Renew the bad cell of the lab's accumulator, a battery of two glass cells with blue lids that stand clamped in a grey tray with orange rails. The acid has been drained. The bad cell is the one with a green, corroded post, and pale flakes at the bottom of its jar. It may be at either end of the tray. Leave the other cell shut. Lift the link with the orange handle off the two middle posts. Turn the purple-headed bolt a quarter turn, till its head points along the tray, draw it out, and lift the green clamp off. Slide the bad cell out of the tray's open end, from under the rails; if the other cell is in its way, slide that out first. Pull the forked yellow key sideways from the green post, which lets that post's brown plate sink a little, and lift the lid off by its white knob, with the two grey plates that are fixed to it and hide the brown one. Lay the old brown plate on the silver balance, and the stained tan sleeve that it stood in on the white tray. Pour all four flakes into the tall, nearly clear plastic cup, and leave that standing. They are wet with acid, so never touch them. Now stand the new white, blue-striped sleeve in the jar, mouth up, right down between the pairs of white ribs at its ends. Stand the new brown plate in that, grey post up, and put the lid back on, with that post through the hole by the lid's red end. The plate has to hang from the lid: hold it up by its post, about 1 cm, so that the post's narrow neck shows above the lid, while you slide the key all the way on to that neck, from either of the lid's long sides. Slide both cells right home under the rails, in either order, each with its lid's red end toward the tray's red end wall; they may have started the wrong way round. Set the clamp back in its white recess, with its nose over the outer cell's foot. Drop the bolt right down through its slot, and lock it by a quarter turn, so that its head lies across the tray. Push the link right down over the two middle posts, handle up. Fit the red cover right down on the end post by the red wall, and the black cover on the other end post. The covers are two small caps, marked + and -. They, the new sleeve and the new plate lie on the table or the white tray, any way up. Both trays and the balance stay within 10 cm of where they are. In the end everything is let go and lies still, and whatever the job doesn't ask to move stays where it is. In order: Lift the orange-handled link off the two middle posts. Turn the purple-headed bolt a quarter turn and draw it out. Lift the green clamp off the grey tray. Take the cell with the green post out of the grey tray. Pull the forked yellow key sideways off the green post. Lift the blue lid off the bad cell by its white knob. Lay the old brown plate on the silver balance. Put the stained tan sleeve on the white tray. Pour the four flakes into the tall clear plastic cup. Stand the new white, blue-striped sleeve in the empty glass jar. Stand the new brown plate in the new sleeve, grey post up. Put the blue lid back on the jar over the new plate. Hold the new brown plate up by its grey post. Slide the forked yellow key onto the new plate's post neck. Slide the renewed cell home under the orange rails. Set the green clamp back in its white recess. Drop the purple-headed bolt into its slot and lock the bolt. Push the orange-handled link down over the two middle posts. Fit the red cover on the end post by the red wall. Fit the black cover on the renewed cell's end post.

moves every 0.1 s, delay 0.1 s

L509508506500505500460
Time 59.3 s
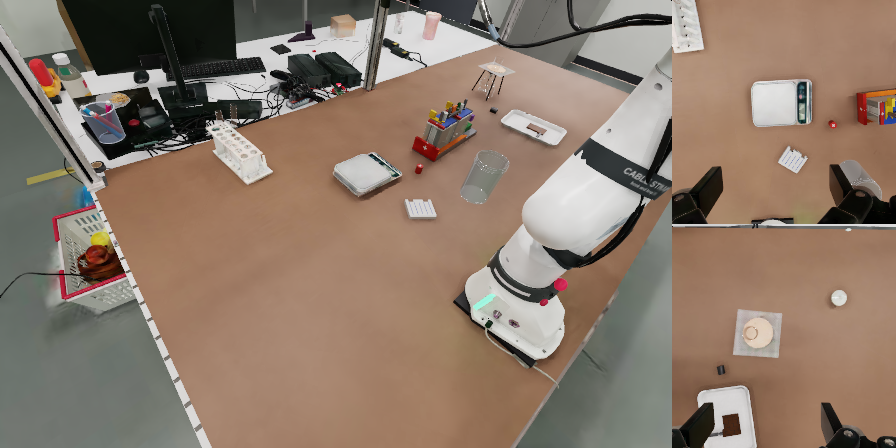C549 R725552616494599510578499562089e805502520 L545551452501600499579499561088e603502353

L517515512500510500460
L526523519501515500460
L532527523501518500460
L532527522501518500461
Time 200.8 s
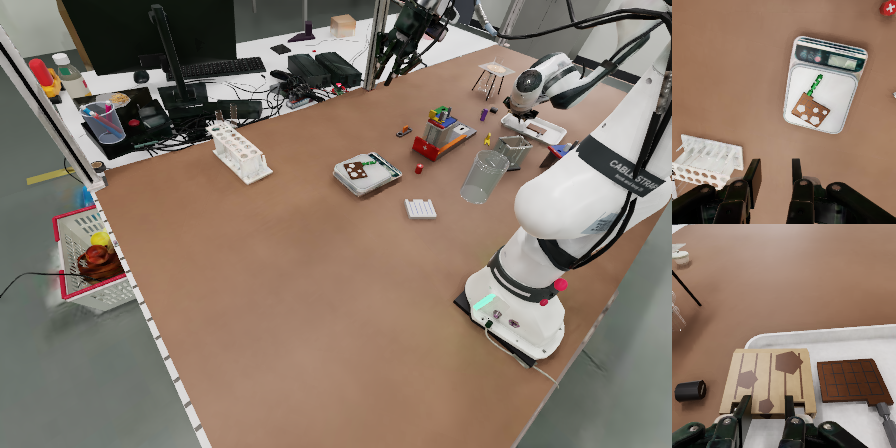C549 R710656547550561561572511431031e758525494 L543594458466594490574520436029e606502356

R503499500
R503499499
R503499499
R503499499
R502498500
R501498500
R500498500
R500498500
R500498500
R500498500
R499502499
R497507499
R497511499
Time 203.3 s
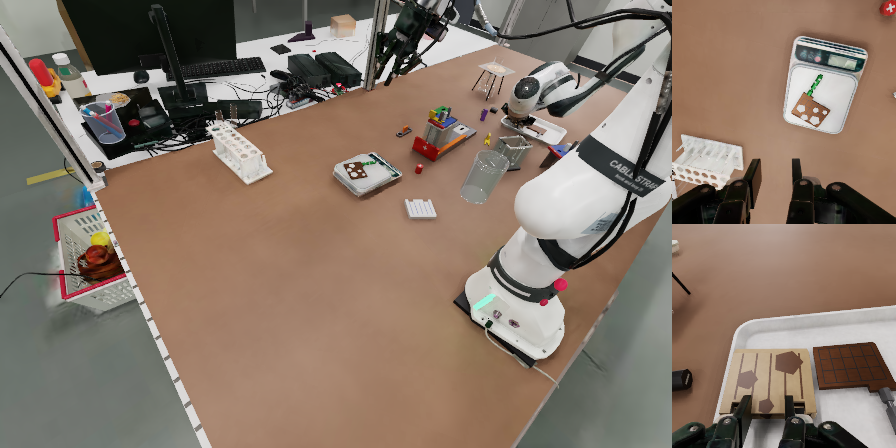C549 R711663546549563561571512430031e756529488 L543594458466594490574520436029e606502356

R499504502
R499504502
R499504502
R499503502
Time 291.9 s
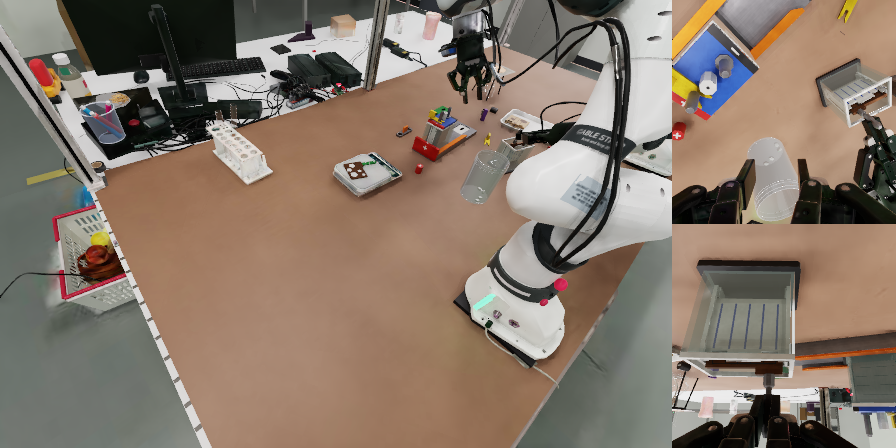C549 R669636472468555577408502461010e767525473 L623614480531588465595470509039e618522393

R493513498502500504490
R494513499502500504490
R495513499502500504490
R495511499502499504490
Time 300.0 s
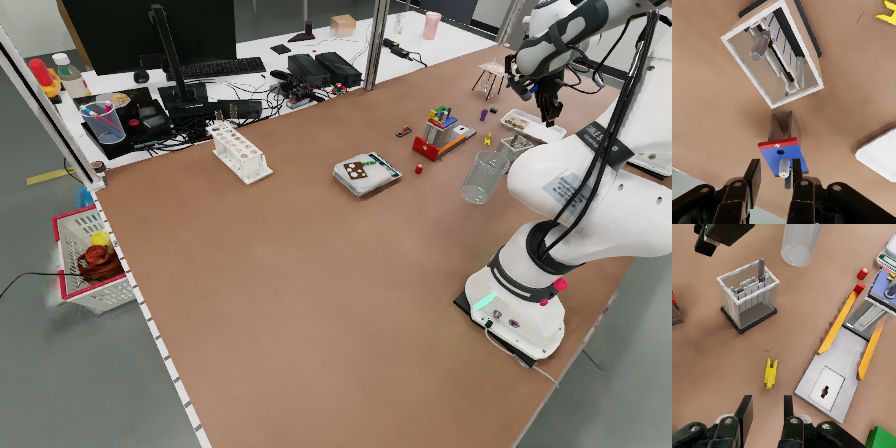C549 R680623531473579446405486528030e786506515 L692625475549587495501505600030e634512375

R495495512486499501500 L528506489503486496500
R494495511487499501500 L528509489503487497500
R494495507488499502500 L524510491503488497500
R494494505489499502500 L523511493502488497500
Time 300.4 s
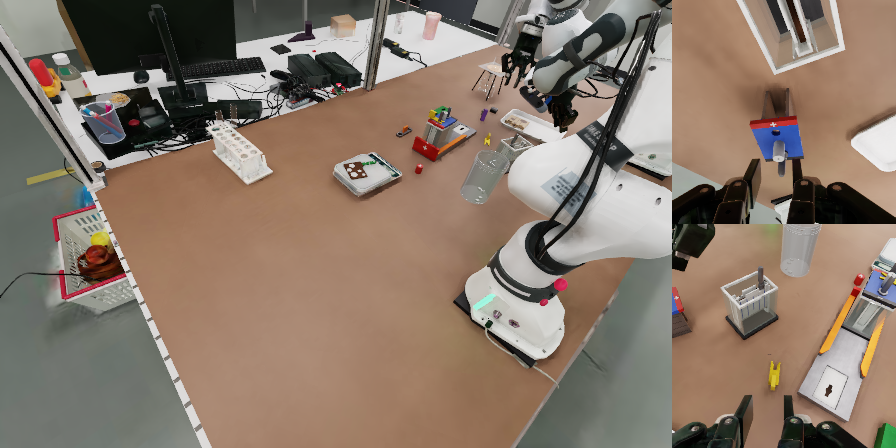C549 R680623535474574438405492531030e782509518 L704628474554584503491503600030e637512373

R494494505490499502500 L520512494502489498500
R494494503492499503500 L512511496502491499500
R494493500493499503500 L507513498501493500500
R495493498495499504500 L504513500501494501500
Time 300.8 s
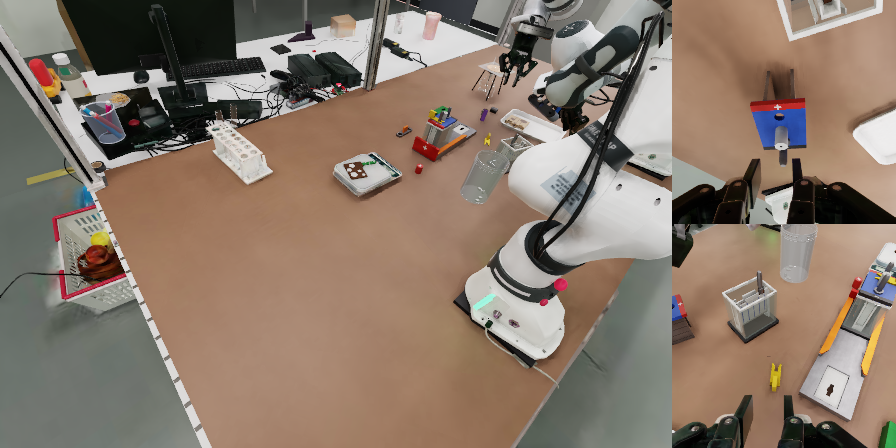C549 R680623538475571434405495532030e779511520 L711630472556582507485502599030e639513373

R495493496495499504500 L503513501501495501500
R496493496496499504500 L503512502502495501500
R496493496496499504500 L504511502502495501500
R496493496496498504500 L505511503502496501500
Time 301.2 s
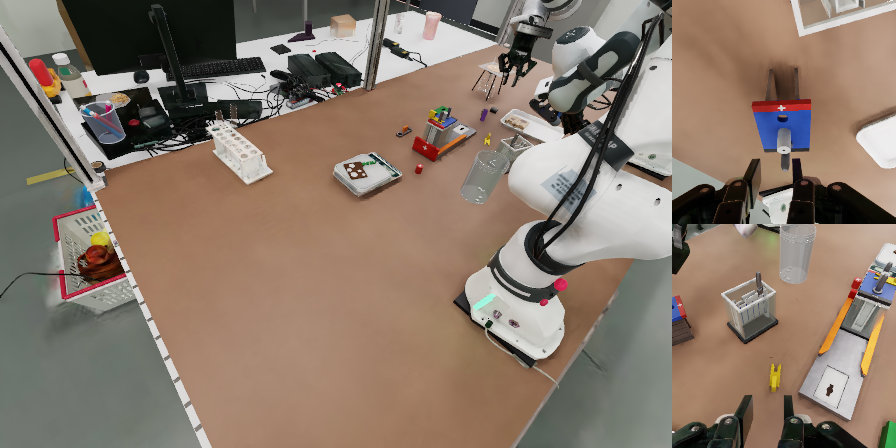C549 R680623538474571434405496532030e779511521 L712632471557582507483503598030e640514374

R496493496496498504500 L505510504502496501500
R496493496496498504500 L504510505503497501500
R496493496496499504500 L501508505503497501500
R496493496496499504500 L499506504503497501500
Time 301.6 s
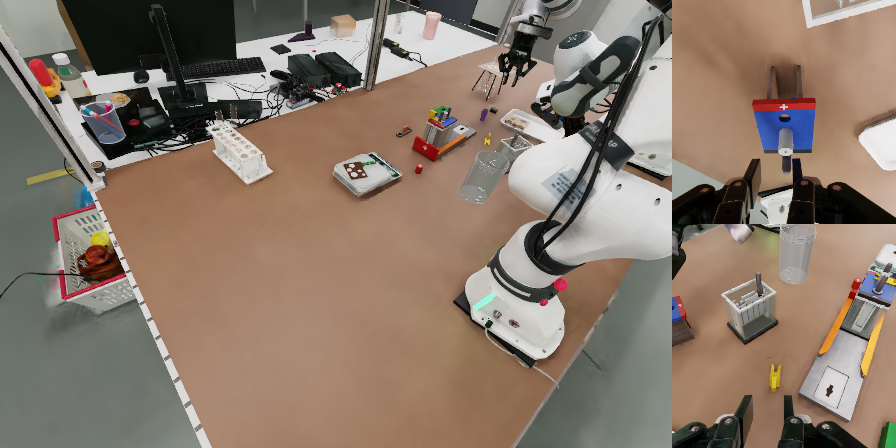C549 R680623537474570433405495531030e779511521 L714634471557582508482503598030e642514374

R497495498497499504500 L498504504503497501500
R497495498497499503500 L497503504503498501500
R498495498497499503500 L497503503502498501500
R498496498497499503500 L497504503502498501500
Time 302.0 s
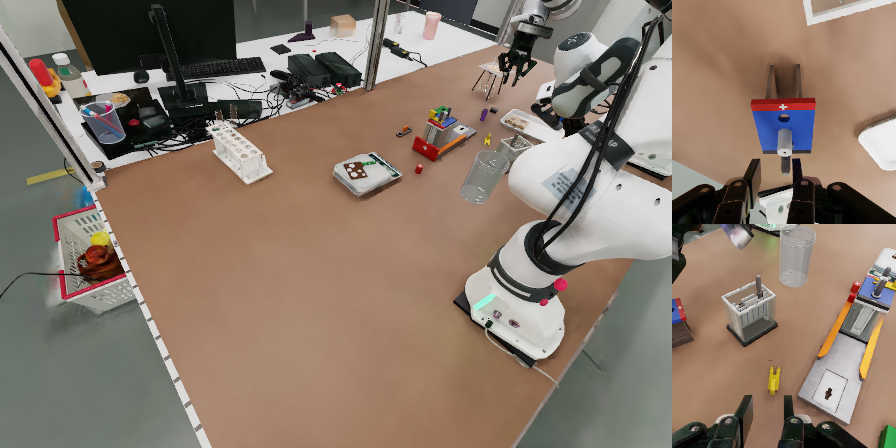C549 R680622537474569433405495531030e779511521 L715634471557582508482503598030e642515375

R498496498497499503500 L497504503502498501500
R497496498497499503500 L497504503502498501500
R497496498497499503500 L497504503502498501500
R497495498497499503500 L497504503502498501500
R497495498497499503500 L497503503502498502500
R497495498497500503500 L497503501
R497496498498500503500 L498501500
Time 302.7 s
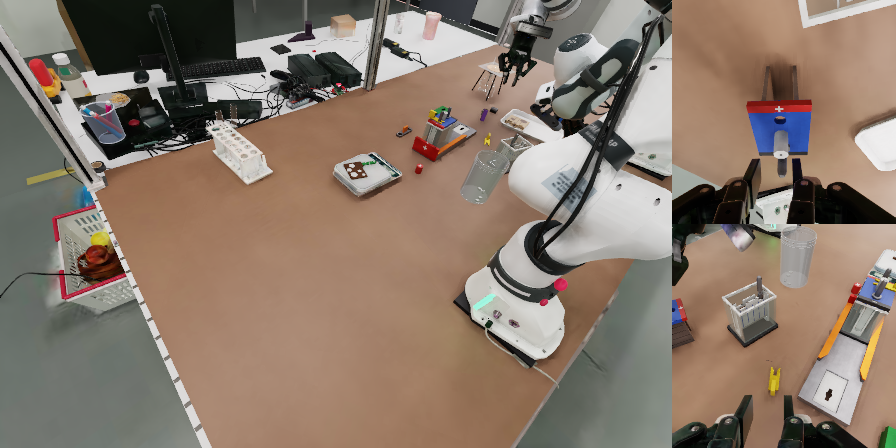C549 R680622537474569432405495531030e778511521 L715635472556582510480501598030e642515375

R498496498498499503500 L497500500
R498496498498499502500 L497500500
R498496498498499502500 L497500500
R498496498498499502500 L497500499
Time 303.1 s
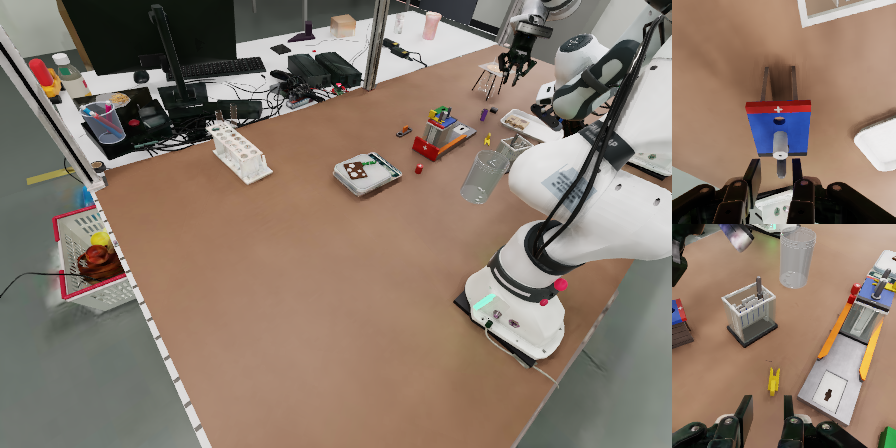C549 R679622537474569432405495531030e778511521 L715635472556582510480501598030e643515375

R498496498498499502500 L498500499
R498496498498499502500 L498500498
R498497498498500502500 L498500498
R498498499 L498500498
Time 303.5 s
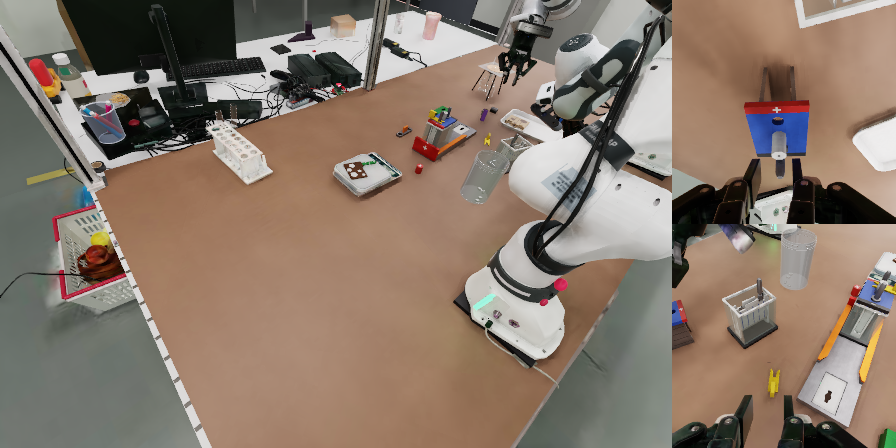C549 R679622537474568432405494531030e778511521 L714635473556582511480501598030e643515375

L498500498
L498500498
L498500498
L499500498
L499500498
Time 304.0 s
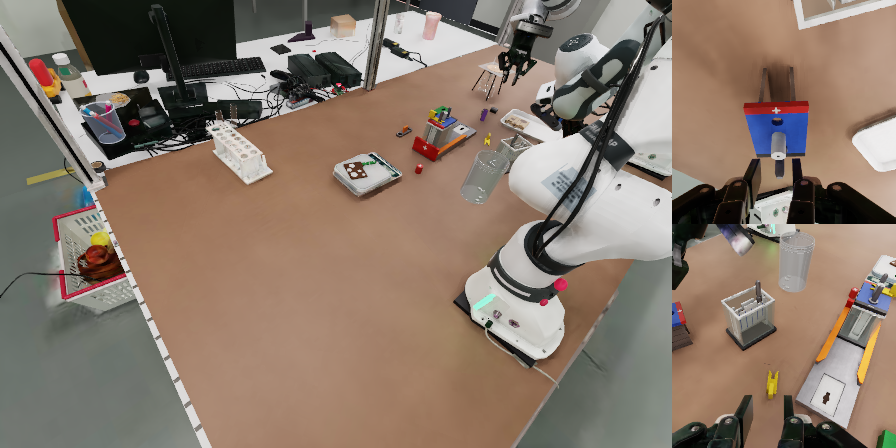C549 R679621537473568431405494531030e778511521 L714635473556582511480500598030e643515375

L499500498
hold
L503503502
L506506506
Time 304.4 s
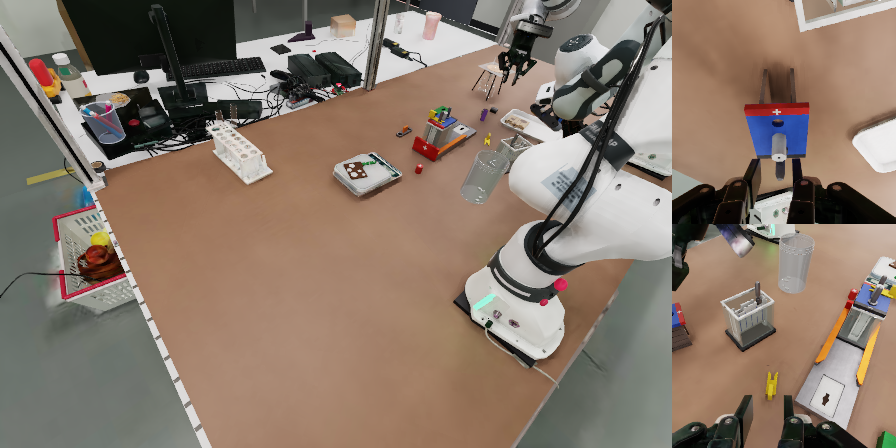C549 R679621537473567431405493531030e778511521 L714636473555583511480501598030e643515375

L510512508
L513516509
L515518509
L516518508
